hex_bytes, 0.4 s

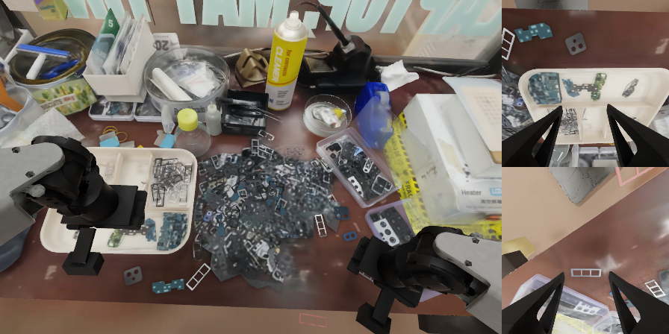R 261 562 55, 1 100 0, -83 1 56, 71. L -217 511 144, 0 100 1, -100 0 2, 70. Camera 586, 4 89 45, 100 -5 0

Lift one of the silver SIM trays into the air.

8007F882B8008028043257EB8037DE800800800341
